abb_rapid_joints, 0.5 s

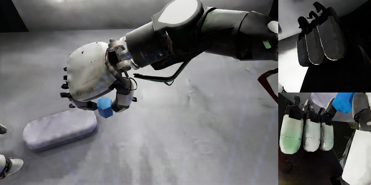R joints -16 -103 98 -109 42 16, 425 133 90, -11 2 -99, -2 -100 -2, 28, tips 18 95 80, 18 41 86, 22 76 16, 40 75 8, 57 72 -1. L joints 79 -52 49 -69 -68 56, 361 350 31, 47 -64 -61, 81 59 1, 78, tips 29 -120 77, 32 -16 80, 18 -74 12, 32 -73 -2, 46 -74 -15. Camera 168 42 497, 58 4 -81, 0 -100 -5
T_ROB_R: MoveAbsJ [-15.6,-102.7,97.7,-109.0,42.2,16.3], vmax, fine, tool0;
T_ROB_R: g_MoveTo 28.0;
T_ROB_R: Set_thumb [17.7,94.6,80.5];
T_ROB_R: Set_index [18.4,41.3,86.1];
T_ROB_R: Set_middle [22.3,76.0,15.8];
T_ROB_R: Set_ring [39.7,74.7,7.6];
T_ROB_R: Set_little [57.2,72.4,-1.0];
T_ROB_L: MoveAbsJ [78.6,-51.8,49.5,-69.3,-67.5,55.6], vmax, fine, tool0;
T_ROB_L: g_MoveTo 77.8;
T_ROB_L: Set_thumb [29.5,-120.3,76.9];
T_ROB_L: Set_index [32.1,-15.7,79.7];
T_ROB_L: Set_middle [17.6,-73.6,11.7];
T_ROB_L: Set_ring [32.2,-73.4,-1.7];
T_ROB_L: Set_little [45.6,-74.0,-15.0];

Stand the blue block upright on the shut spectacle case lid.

T_ROB_R: MoveAbsJ [-14.0,-116.1,106.8,-114.5,36.9,23.5], vmax, fine, tool0;
T_ROB_R: g_MoveTo 9.5;
T_ROB_R: Set_thumb [17.7,94.9,80.5];
T_ROB_L: g_MoveTo 83.1;
T_ROB_L: Set_thumb [29.6,-119.8,76.9];
T_ROB_L: Set_index [32.2,-16.5,79.7];
